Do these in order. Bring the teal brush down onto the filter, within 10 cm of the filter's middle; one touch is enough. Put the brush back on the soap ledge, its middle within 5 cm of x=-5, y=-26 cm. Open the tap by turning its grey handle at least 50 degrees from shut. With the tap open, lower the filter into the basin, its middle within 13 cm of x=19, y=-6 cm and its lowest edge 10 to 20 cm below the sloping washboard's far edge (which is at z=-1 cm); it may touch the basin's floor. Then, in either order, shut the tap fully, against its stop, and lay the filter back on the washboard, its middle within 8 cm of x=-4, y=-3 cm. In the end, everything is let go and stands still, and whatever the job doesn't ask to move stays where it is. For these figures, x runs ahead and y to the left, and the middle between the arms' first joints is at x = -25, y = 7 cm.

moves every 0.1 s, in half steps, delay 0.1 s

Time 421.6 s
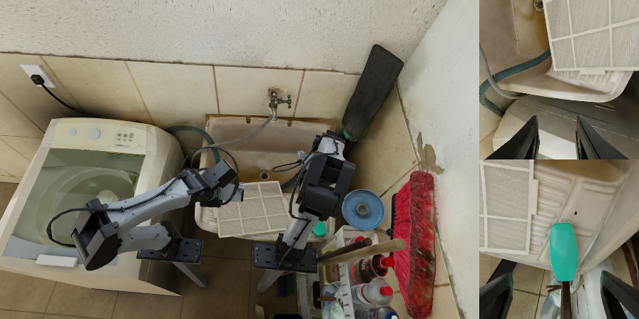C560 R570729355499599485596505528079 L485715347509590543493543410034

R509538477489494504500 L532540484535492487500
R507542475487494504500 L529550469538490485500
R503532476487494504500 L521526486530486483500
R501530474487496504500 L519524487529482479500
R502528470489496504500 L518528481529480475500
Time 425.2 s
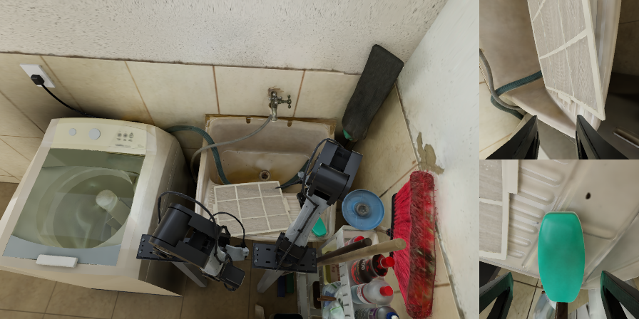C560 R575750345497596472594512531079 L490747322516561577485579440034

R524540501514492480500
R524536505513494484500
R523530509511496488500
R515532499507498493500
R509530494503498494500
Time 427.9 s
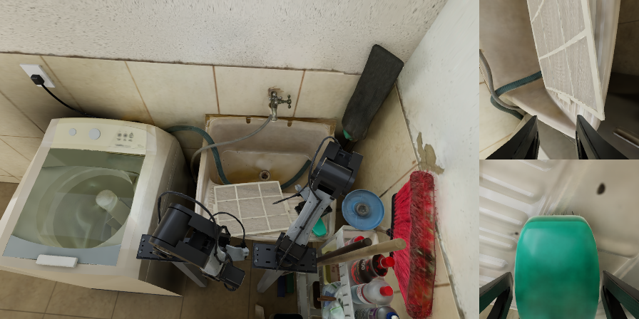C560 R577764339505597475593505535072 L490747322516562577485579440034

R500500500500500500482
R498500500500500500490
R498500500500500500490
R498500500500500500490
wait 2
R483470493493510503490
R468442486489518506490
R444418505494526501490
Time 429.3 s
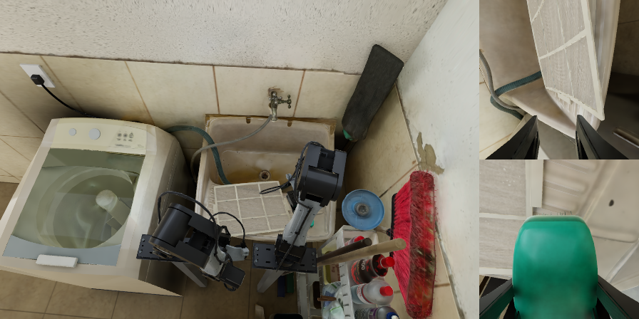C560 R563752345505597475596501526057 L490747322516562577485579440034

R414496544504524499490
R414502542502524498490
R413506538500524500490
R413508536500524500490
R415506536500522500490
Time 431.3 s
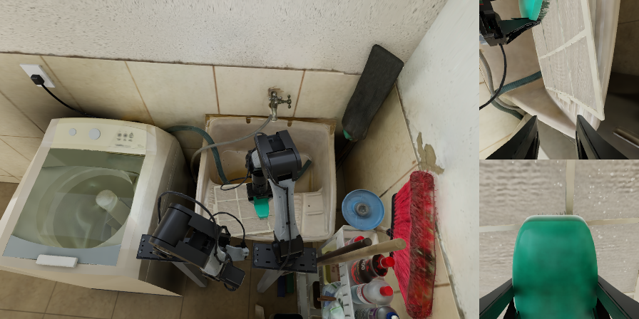C560 R527767358506597478599497515057 L490747322516562577485579440034

R491520494
R491514496
R490510498
R490510498
R490510498
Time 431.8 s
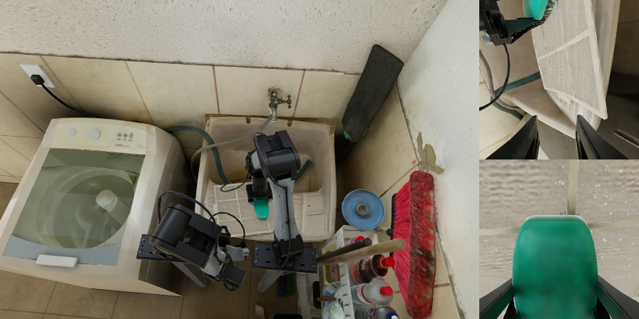C560 R527769357507597478599497515057 L490747322516562577485579440034

R490510498
R490510498
R490510498
R490510498
R490508498
R490508498
R490508498
R490508498
R490508498
R490508498
R490508498
R490508498
R500480498495500503490 L498502498502500498500
R509452496491496502490 L499504494505500497500
R519424496487492502490 L498506489507500497500
R519424496490492500490 L502502492505500495500
R540426514500494502490 L504500493505500493500
R562436526507496504490 L501500494507498493500
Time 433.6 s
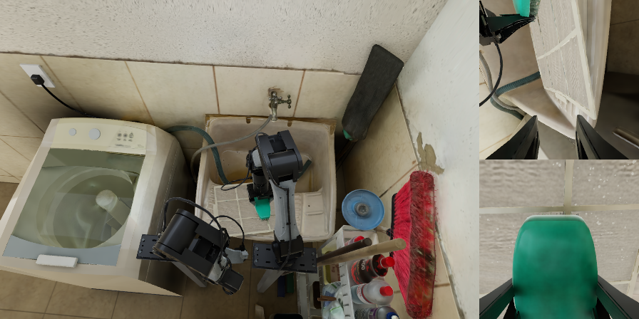C560 R528763356507596474598498517057 L489749321517561578485580441034

R580442528509498504490 L502502492509500494500
R589454512506498501490 L502500492511500494500
R591464491 L501498494512500492500
R596474478498494498490 L501496496513500494500
R579476483498492498490 L500494500511500494500
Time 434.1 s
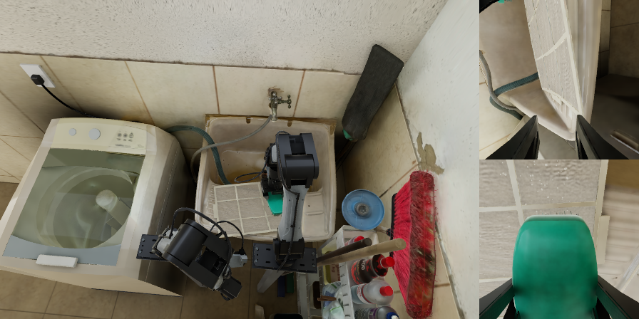C560 R542758358502597477599501512057 L489751318518558579486581444034

R579476491500494498490 L502492498511500494500
R583474492503494496490 L502494498513500494500
R592474488500496498490 L503496494513500494500
R580474489501496496490 L502494498513500496500
R581476492503494496490 L502492500513500496500
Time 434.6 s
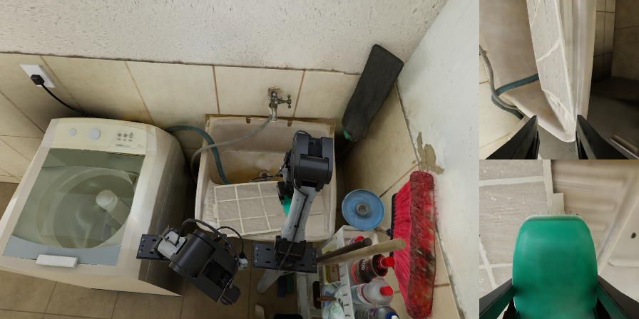C560 R557758354500597474600502508057 L490753316519555581488583446034

R585476494503496494490 L502494500513502496500
R597478495503498494490 L504496499515502497500
R584478498503498494490 L502494500513502496500
R581492502505498493490 L504496499515502495500
R574506498503500494490 L504498499515502495500
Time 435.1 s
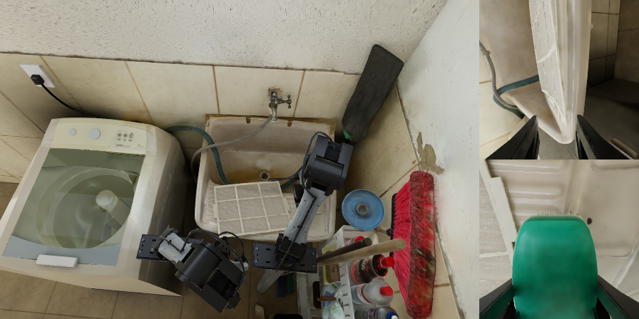C560 R571758351499597475600502503057 L491755315520552583490585449034

R572514496503502494490 L504500499517504497500
R558510497 L504494503513502496500
R540510496501498494490 L503496507515502497500
R527512497499496496490 L503498507515502497500
R522518492 L503502505516504499500
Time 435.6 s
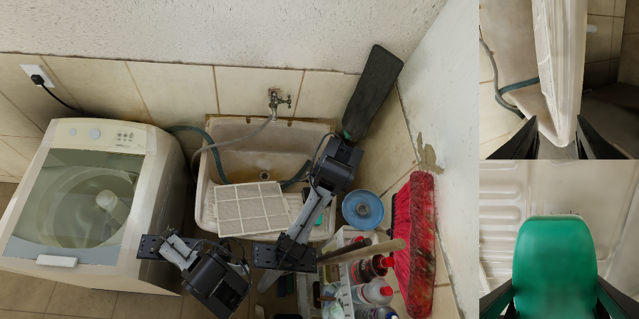C560 R579762349498597477600502500057 L492757313521548585492588453034

R518514489 L501496504515504499500
R520506492 L495494507513504498500
R518504491 L488494508513504498500
R514504491 L484496509513504498500
R513506486 L484498509513504498500
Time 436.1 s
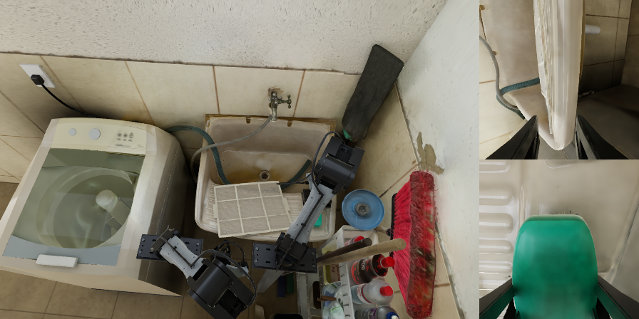C560 R579765349498597477600502500057 L492759313523544587493590456034

R513506486 L484498509513502498500
R513506486 L486498509511502498500
R513504486 L490494508510502500500
R513504486 L493490507508502502500
R513504486 L495488507508502502500
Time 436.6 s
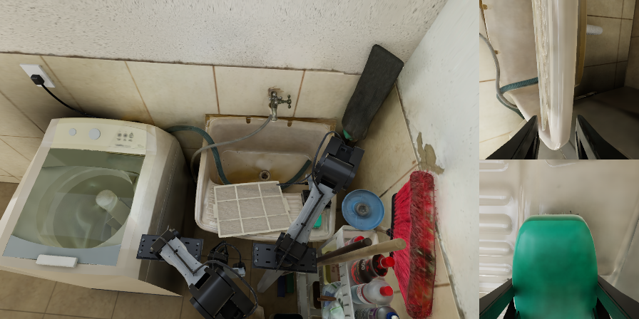C560 R579766349498597477600502500057 L490761313524542588495591458034

R513504486 L495488507508502502500
R513504486 L495488507507502504500
R513504488 L495488507507502504500
R513504488 L496488507507502504500
R513504488 L497490506507502504500
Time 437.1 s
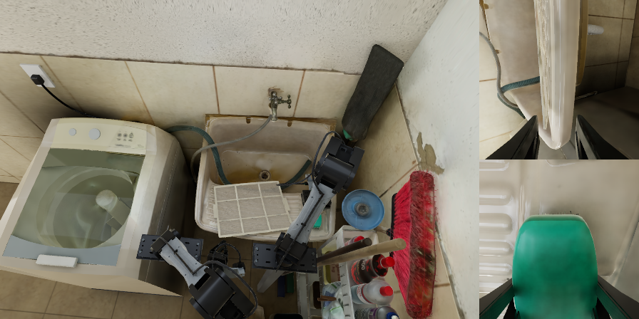C560 R579766349498597477600502501057 L490761313524541588495591459034

R513504488 L499494506
R513504488
R513504488
R513504488
R513504488
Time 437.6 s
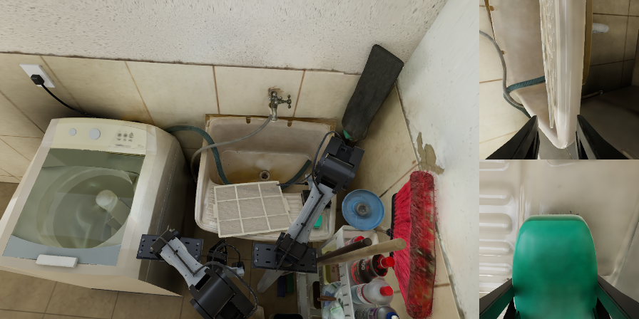C560 R579766349498597477600502501057 L489760314524539589493592462034

R513504488
R513504488496498497516
R513504488496498497516
R513504488496498497512
R509494496
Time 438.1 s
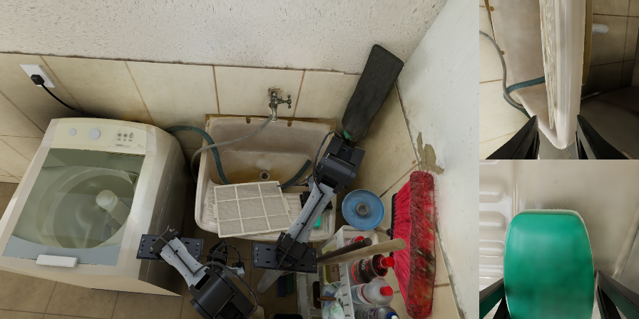C560 R580768348499597476600502501071 L490760314524539589493592462034

R507494497
R507494497
R496466497494504501500
R484438499489508502500
R474416499487512506500
R471406531498514500500
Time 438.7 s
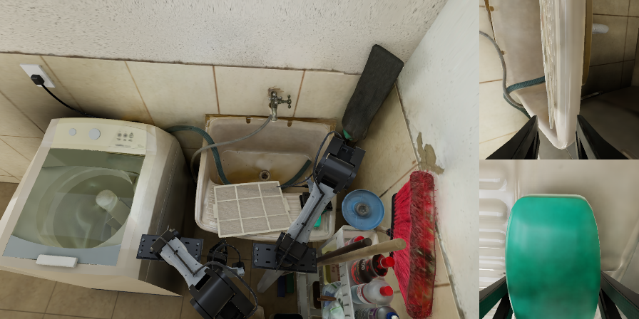C560 R579766346497596472600503500072 L490760314524539589493592462034

R470406561511512494500
R465414575518510493500
R470434557515510497500
R469430553521514496500
R465422552530518494500
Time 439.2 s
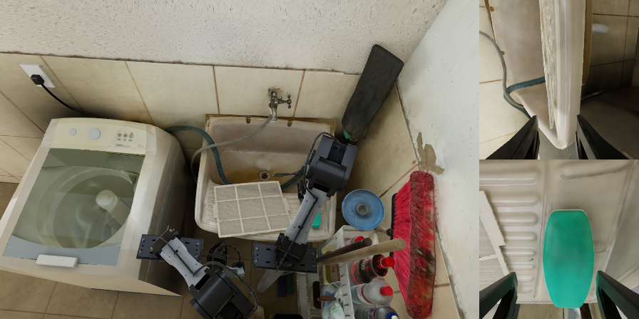C560 R575754354501597477600499497072 L490760314524539589493592462034

R463420552532516492500
R457414551536518493500
R455416550540522492500
R462432539534520494500
R461426545538522493500
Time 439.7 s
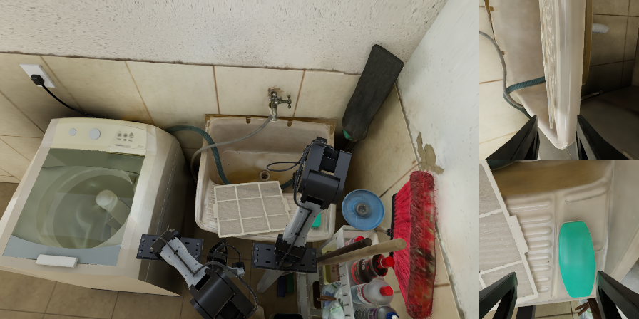C560 R569742361507600493599493489072 L490760314524539589493592462034

R461420551540524492500
R465430544536520493500
R466422548540520492500
R466418548543522490500
R472430539536520491500
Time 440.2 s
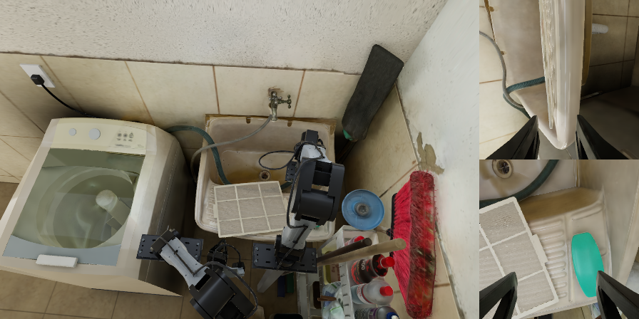C560 R563732367512599511597491479072 L490760314525539589493592462034

R473420546541522490500
R474416548543524488500
R476428540539520489500
R473418544543522488500 L505500507
R475412546545524487500 L511500516498496500500
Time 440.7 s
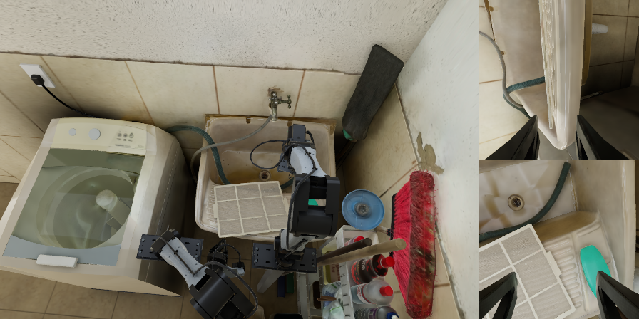C560 R557722373520594528594489469072 L490760314525539589493592462034

R478422540541520490500 L511498518
R477410546547522489500 L510496522
R477400553551524490500 L510494520501500496500
R478406549547520491500 L513492515
R474396558553520490500 L513492517499498494500
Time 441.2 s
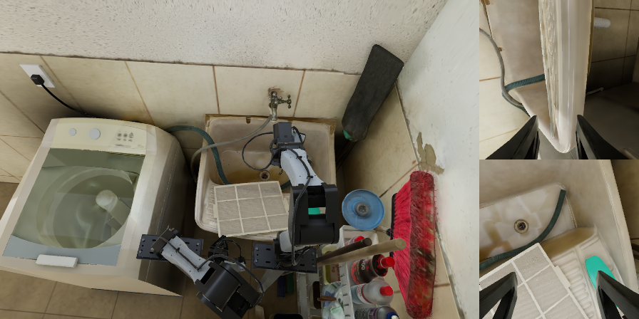C560 R551714378530586541591488460072 L490761318521539590492592462034

R475384564557522489500 L515492517
R474390560555518490500 L513492515
R473384566557520491500 L513492517499500496500
R472382568557520491500 L515494517
R471388564553518492500 L513492515499500494500
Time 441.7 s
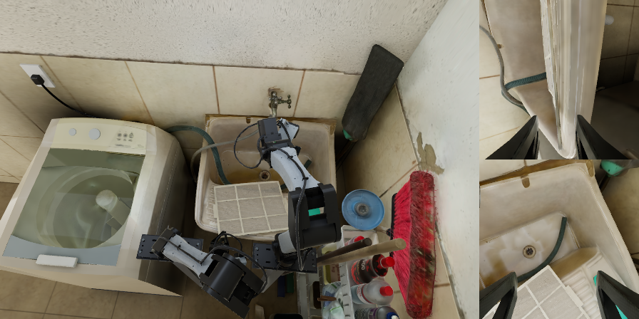C560 R546704385540574554587489452072 L490761322518539590493592461034

R468394571553518490500 L515492515499500494500
R470400571551518488500 L518492514500500492500
R468402571551516490500 L518492514500500492500
R464402579549516489500 L516492513499500494500
R463402582549514489500 L518492512499500494500
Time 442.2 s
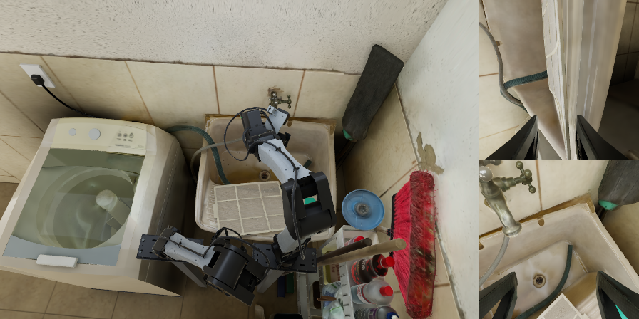C560 R539694396549558565583491445072 L490761326516540590494592461034

R461408582547514491500 L518492512502500492500
R470420561540510494500 L517492509502500492500
R473426552534508494500 L515492505502502492500
R477430546531508496500 L512490502501502494500
R473434546529506498500 L510490500501502494500
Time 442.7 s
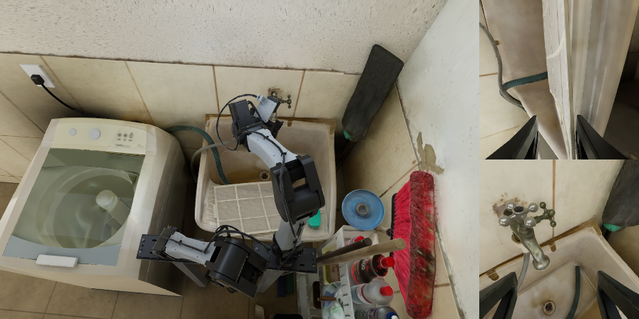C560 R534689408556544570580492440072 L491761328515540590494592461034

R474440540527504499500 L510490500501502494500
R475442532525502499500 L510490500502500492500
R478442528522502500500 L508492502501500494500
R478442528522502500500 L506494501
R479444526522502500500 L504496501
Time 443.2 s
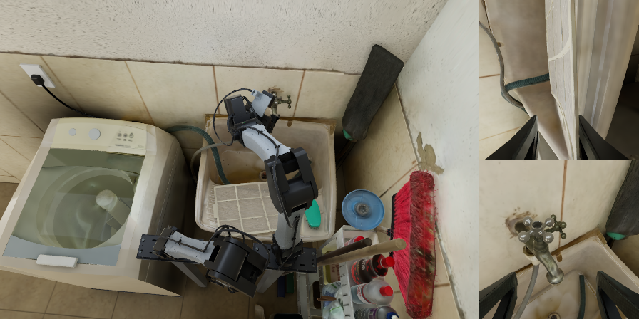C560 R531687414559539571579493439072 L492760328517539591495592461034

R479446526520502500500 L502498500
R477448522520502502500
R480448518520502504500
R483448513520502504500
R486448509518502503500
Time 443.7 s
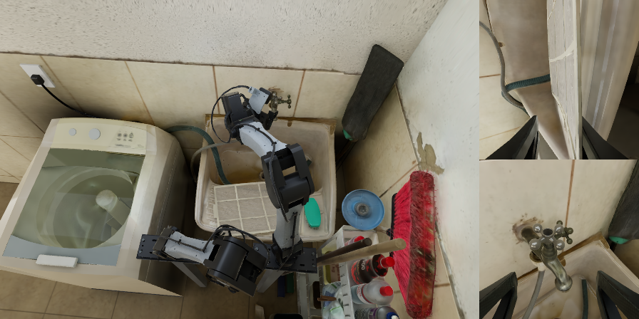C560 R530687417560536571578492438072 L492760328517539591496592461034

R486450509518502503500
R486450509517500505500
R486452507517500505500
R487458506515500505500
R493468503511500504500
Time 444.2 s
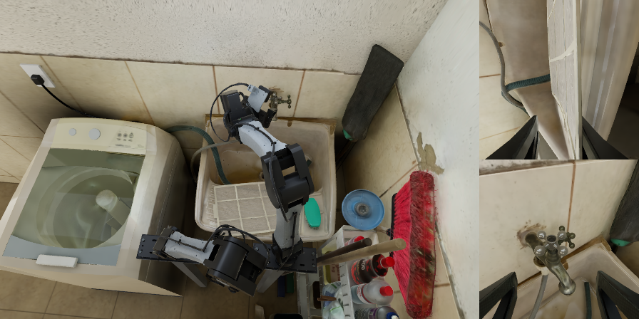C560 R529684418560534573578495438072 L492760328517539591496592461034

R498478500508500502500
R502484498
R503486496
R503490496
R503492496
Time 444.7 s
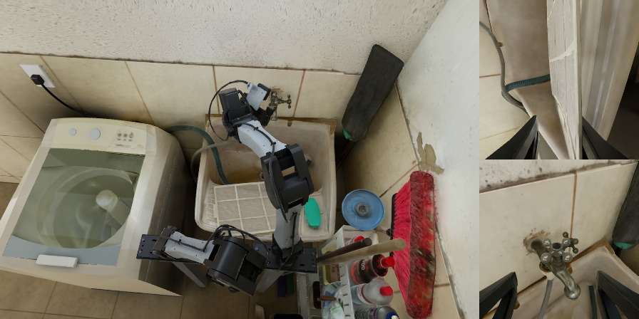C560 R528681418560531574578498438072 L492760328517539591496592461034

R501498496
R500504498
R500506498
R500508498
R500506498
R500506498
R500508498
R500506498
R500506498
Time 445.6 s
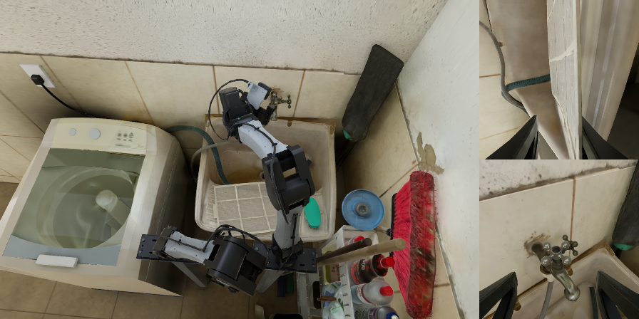C560 R528680418560531574578499438072 L492760328517539591496592461034

R500504500
hold
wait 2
R516516522498502500493 L500502500500500500466
R530528543498502500493 L500504500500500500466
R535532552498502502495 L500504500498500500486
